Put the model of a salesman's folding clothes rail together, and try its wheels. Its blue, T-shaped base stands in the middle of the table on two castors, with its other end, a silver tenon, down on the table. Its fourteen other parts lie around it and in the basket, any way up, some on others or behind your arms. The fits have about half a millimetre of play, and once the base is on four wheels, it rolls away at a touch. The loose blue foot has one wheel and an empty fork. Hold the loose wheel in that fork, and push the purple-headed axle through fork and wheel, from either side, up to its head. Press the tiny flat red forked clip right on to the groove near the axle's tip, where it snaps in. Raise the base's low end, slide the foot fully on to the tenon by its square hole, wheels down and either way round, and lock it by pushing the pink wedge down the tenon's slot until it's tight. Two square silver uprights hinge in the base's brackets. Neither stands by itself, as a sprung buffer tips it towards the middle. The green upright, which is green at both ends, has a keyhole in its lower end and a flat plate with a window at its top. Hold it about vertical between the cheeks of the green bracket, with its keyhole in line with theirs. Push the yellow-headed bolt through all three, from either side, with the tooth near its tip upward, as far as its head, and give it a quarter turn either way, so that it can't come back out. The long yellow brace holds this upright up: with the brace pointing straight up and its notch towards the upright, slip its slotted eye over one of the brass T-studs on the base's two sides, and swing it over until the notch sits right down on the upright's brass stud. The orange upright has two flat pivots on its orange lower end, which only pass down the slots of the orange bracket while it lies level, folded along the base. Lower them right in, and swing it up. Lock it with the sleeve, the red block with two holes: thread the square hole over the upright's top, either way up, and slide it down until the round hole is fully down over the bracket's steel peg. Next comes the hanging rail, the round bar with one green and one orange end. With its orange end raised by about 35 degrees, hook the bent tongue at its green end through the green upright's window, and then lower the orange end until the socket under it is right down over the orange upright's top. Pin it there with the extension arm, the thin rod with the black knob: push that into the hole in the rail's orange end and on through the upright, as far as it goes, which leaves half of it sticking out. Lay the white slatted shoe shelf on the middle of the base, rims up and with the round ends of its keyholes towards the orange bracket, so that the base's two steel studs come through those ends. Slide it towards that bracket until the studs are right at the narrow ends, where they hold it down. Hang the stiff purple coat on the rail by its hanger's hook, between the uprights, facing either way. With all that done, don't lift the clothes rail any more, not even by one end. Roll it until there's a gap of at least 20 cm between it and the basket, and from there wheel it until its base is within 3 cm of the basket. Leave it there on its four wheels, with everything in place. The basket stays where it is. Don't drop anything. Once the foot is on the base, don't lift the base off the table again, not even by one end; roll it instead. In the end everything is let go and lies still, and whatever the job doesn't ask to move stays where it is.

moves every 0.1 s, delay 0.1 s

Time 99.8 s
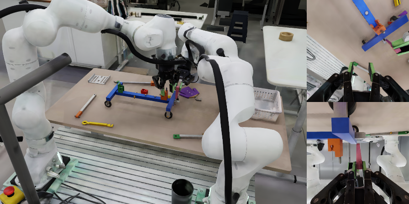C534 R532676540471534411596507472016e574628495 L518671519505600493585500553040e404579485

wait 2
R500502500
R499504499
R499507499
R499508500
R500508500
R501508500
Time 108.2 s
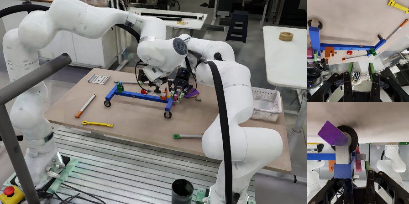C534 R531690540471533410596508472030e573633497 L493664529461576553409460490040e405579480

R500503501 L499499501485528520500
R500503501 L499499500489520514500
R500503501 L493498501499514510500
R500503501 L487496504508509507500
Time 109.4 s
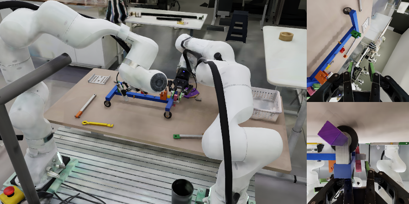C534 R531690540471533410596508472030e573633497 L479659536469540587454414523040e395576477

R500503501 L488497504508507503500
R500503501 L490497503507505502500
R500503501 L492495504507506503500
R500503501 L489498504508506503500
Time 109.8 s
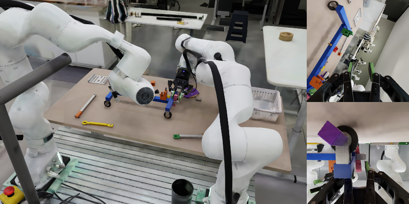C534 R531690540471533410596508472030e573633497 L474658538477526594461409515040e389575475

R500503501 L491498502506505501500
R500503501 L494497502505504502500
R500503501 L493498502505504502500
R500503501 L492498502506504502500
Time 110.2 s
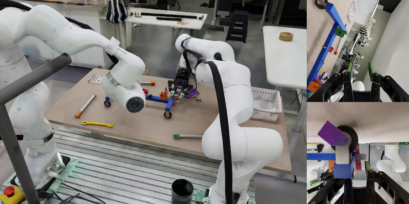C534 R531690540471533410596508472030e573633497 L471657539483516597465407510040e386575475

R500503501 L492497502505504502500
R500503501 L494498501503503501500
R500503501 L497499500
R500503501
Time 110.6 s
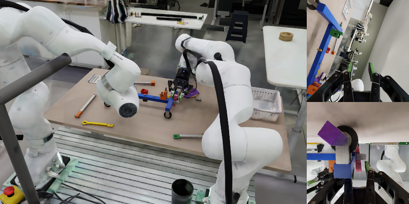C534 R531690540471533410596508472030e573633497 L469656539487510599468405506040e384575474

R500503501
R500503501
R500503501
R500503501
R500503501
R500503501
R504499512
R506495519
R507494517
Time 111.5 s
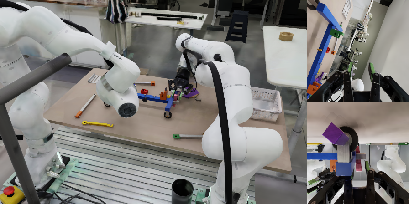C534 R531690542471534411596508472030e573636497 L469656539488510599468406506040e384575474

R515484502
R514483496
R523472489
R529471481
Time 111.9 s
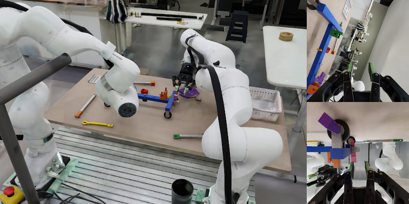C534 R537684544471534411596508472030e575639498 L469656539488510599468406506040e383575474

R535470473
R535466472
R533467472
R533469472
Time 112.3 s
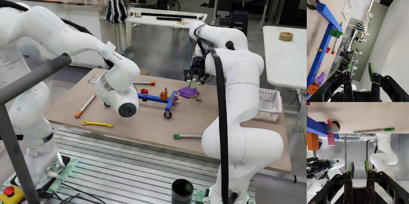C534 R551670534471534411596508472030e581617489 L469656539488510599468406506040e383575474

R534468472
R534466472
R534467472
R532471474
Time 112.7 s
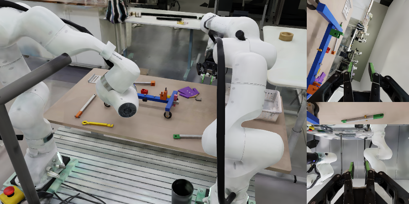C534 R565656523471534411596508472030e585603479 L469656539488510599468406506040e383575474

R530475477
R528481481
R527485483
R528490485
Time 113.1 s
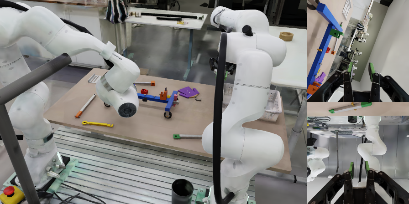C534 R578647515471534411596508472030e588595472 L469656539488510599468406506040e383575474

R529492486
R531496487
R532498489
R530502498
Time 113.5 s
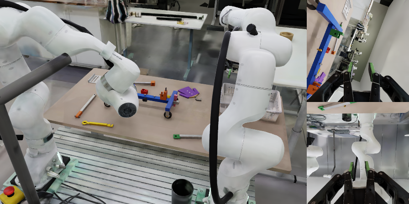C534 R590644510471534411596508472030e590594469 L469656539488510599468406506040e383575474

R528505506
R513508520
R500509528
R494503520
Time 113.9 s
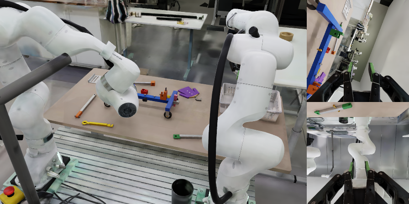C534 R599647514471534411596508472030e594598473 L469656539488510599468406506040e383575474

R494501516
R495501515
R493504518
R495503512
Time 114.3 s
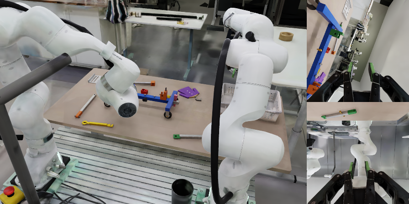C534 R596649521471534411596508472030e594605480 L469656539488510599468406506040e383575474

R497500509
R497498508
R496501509
R497503508
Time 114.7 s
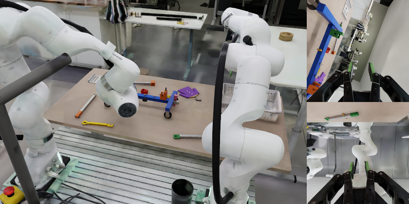C534 R594650525471534411596508472030e594611484 L469656539488510599468406506040e383575474

R498501507
R498499506
R497500506
R497500505
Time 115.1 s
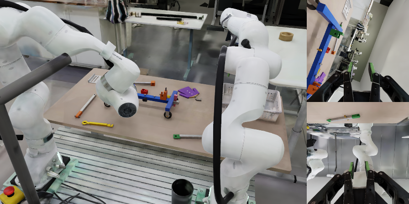C534 R593651528471534411596508472030e594615487 L469656539488510599468406506040e383575474

R499499503
R500498501
hold
hold
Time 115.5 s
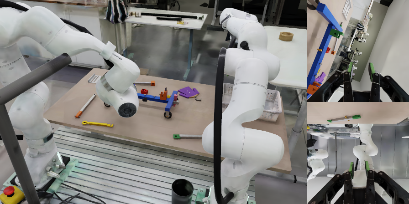C534 R593652529471534411596508472030e594617488 L469656539488510599468406506040e383575474

R496501503502498500500e496498500
R485508512508494501500e487497501
R469516526517487502500e473495503
R455520537523480503500e461493503
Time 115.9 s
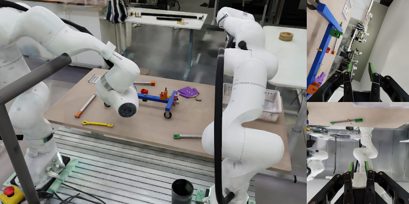C534 R588654533475541412597512478030e590617488 L469656539488510599468406506040e383575474

R445519545527473504500e453493501
R437516551529468506500e450493498
R429509554531464507500e448492493
R421499553530461507500e449490488
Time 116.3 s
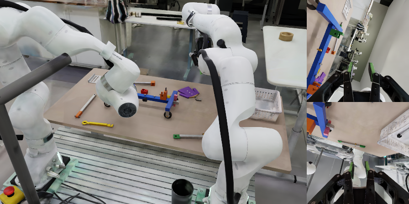C534 R562662553503573432594521526030e571615488 L469656539488510599468406506040e383575474

R418490547528461506500e453491485
R420485540524463505500e459495485
R430483531520467504500e466496486
R446482520515475502500e476497488
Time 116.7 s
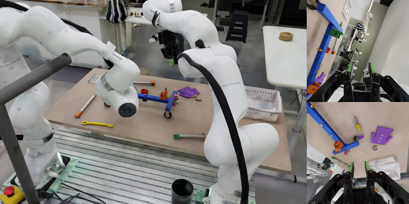C534 R525657572521594474561508579030e552612483 L469656539488510599468406506040e383575474

R469488511508486501500e487498493
R492496504502495500500e496501499
R503501503e501501501
R501501501
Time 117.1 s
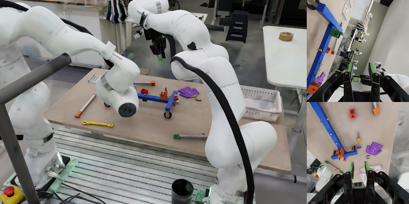C534 R514653576524596488546500589030e545612480 L469656539488510599468406506040e383575474

R499498500
hold
hold
hold
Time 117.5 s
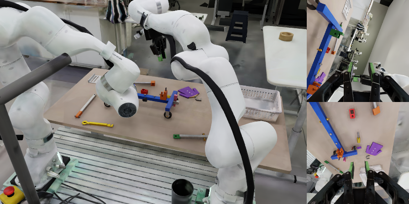C534 R514653576524596488546500589030e546611480 L469656539488510599468406506040e383575474

R501511500500500500493
R500523500500500500493
R500532500501500500495
R500531500
R501529499
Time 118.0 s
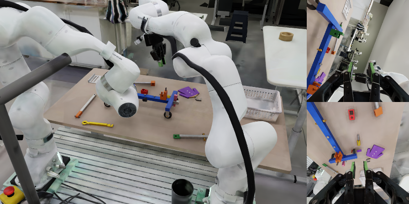C534 R513663576524596488546500589023e547607478 L469656539488510599468406506040e383575474

R501530500
R500531500
R500530500
R500529500
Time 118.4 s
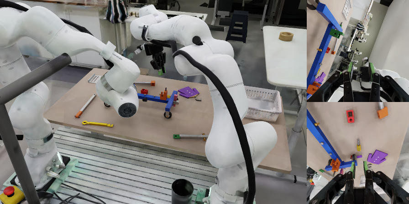C534 R514676576524596488546500589023e548605476 L469656539488510599468406506040e383575474

R501529500
R501517500
R500515501
R500514501
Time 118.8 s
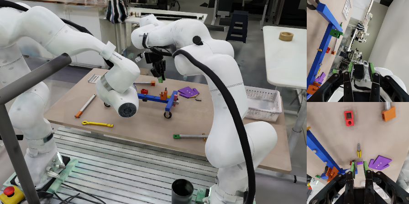C534 R514686576524596488546500589023e548605476 L469656539488510599468406506040e383575474

R500519500
R501513501
R500508501
R500508501
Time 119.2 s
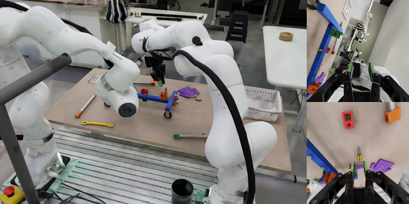C534 R514691576524596488546500589023e548606477 L469656539488510599468406506040e383575474

R500510501
R500509501
R501507500
R501507500
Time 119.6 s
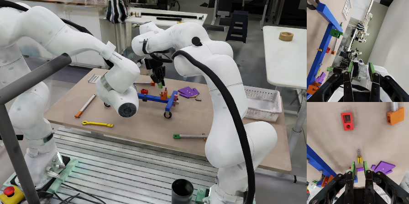C534 R514695576523596488546500589023e548606477 L469656539488510599468406506040e383575474

R500508501
R500504501
R500502501
hold
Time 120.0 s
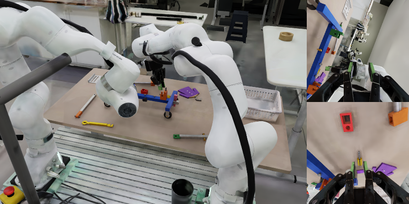C534 R514697576523596488546500589023e548607477 L469656539488510599468406506040e383575474

hold
R502509500
R503517499
R503516499
R502512500
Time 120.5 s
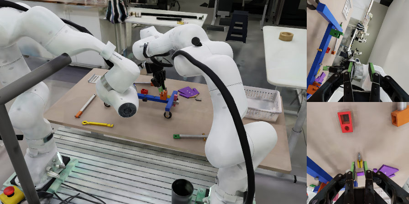C534 R514701575524596488546500589023e548607477 L469656539488510599468406506040e383575474

R502508500
R502511499
R502510500
R501506500
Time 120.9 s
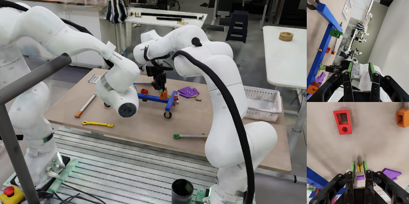C534 R515705575523596488546500589023e548607478 L469656539488510599468406506040e383575474

R501505500
R502507500
R502508500
R502507500
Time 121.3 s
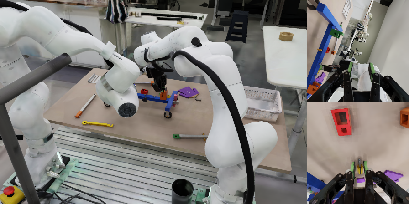C534 R515707575523596488546500589023e548607478 L469656539488510599468406506040e383575474

R501503500
hold
hold
hold
R500500501500501500478
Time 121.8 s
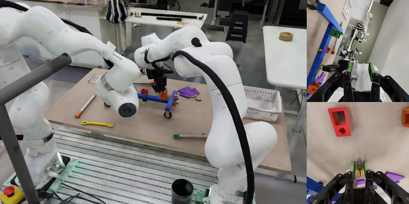C534 R516709575523596488546500589023e548608478 L469656539488510599468406506040e383575474

R500500501500501500478
R500500500500500500480
R500501500500500500489
R500501500500500500493
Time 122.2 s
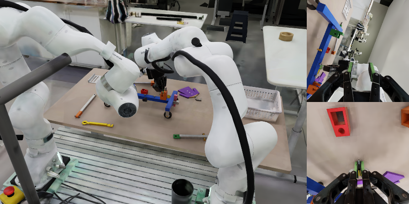C534 R516708575523597488546499589007e548608478 L469656539488510599468406506040e384575475

R500501500500500500493
R500501500500500500493
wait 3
R499489500 L508500507
R498476500500501501493 L516500514
R494468499501508502493 L524500520
R492470496501515503493 L524502521
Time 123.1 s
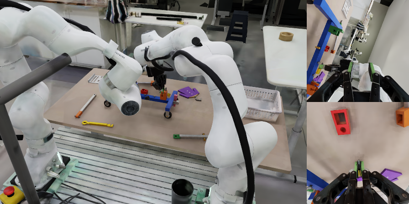C534 R515703575522597488549499587007e548607477 L472656543488511599468406506040e386575475

R491479496501518503493 L524501519
R491482497501518503493 L523500519
R490481496501518503493 L523500518
R490480495501518503493 L522501517
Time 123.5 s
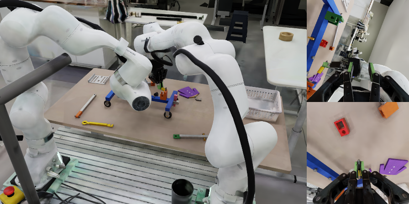C534 R511695574514598485570500572007e549604476 L482656550488511599468406506040e395576478

R491481496501518503493 L513501510
R491481496501518504493 L505500504
R491481496501518504493
R491481496501518503493
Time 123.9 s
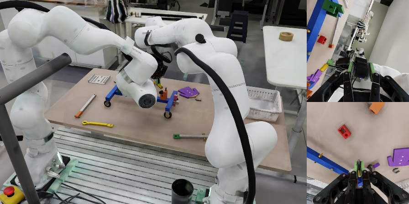C534 R507688573505599484587503550007e550602474 L486656554487511599468406506040e399577479

R491481496502518503493
R490482496502518503493
R491481495502518504493
R491481495501518504493
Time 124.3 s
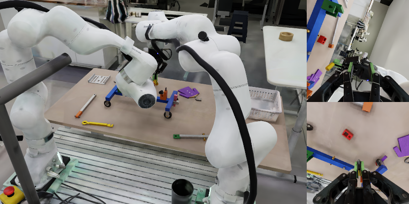C534 R503681571497599487597506524007e551598471 L486656554488511599468406506040e399577479

R491482496501518504493
R490482496501518503493
R490482496502518503493
R491482495502518503493
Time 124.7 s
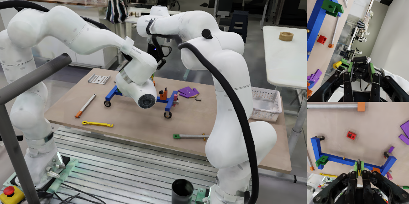C534 R499674570489599490599511497007e553594466 L486656554488510599468406506040e399577479

R491482495502518503493
R491482495501518503493
R490482496502518504493
R492482496502517504493
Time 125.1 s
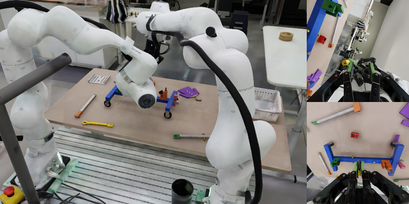C534 R495667569482598497594516470007e554590461 L486656554488510599468406506040e399577479

R495489496501510502493
R495491496500508501493
R495491499501510502493
R495488498501509502493
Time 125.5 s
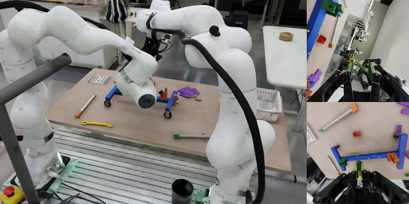C534 R492662568479598501587519455007e555588458 L486656554488510599468406506040e399577479

R497490496501507501493
R497492498500506501493
R497493498501507501493
R497492497501507501493
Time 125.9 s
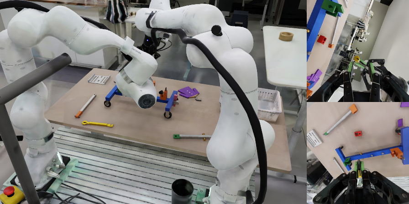C534 R491659568477597505581521445007e555586455 L486656554488510599468406506040e399577479

R497491497501507501493
R499495498500504501493
R501497500
R501498499
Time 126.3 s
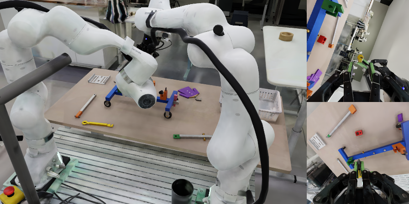C534 R490657568477597507576523439007e556585454 L486656554488510599468406506040e399577479

R500497499
R499497499
R499497499
R500498499
hold
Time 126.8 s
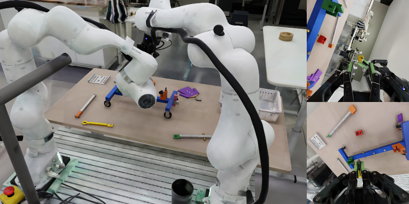C534 R490657567476597507576523439007e556585454 L486656554488510599468406506040e399577479

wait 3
L499501508
L498502514
L499503513
L499502509500501500500
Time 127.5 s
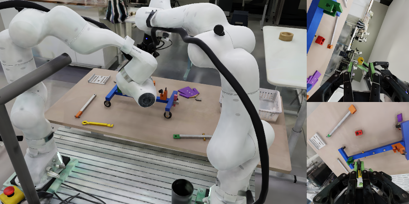C534 R490657567476597507576523439007e556585454 L485657557487510599468406506040e399577479

L500501506
L498501508
L499501507
L499501506
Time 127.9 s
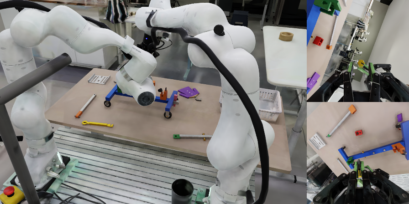C534 R490657567476597507576523439007e556585454 L485657561488510599468405506040e399577480

L499501506
L499501508
L500501506
L500501502
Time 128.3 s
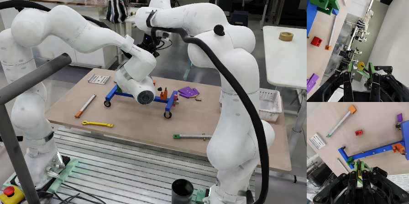C534 R490657567476597507576523439007e556585454 L485657563488510599468405506040e399577481

hold
hold
hold
L500500500500500500461
L500499500500500500461
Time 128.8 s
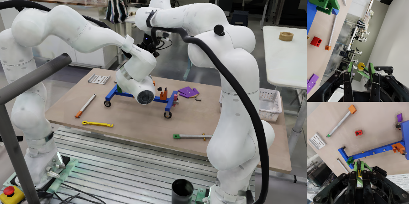C534 R490657567476597507576523439007e556585454 L485657563488510599468405506038e399577481

L500500500500500500463
L500500500500500500472
L500500500500500500481
L500500500500500500482
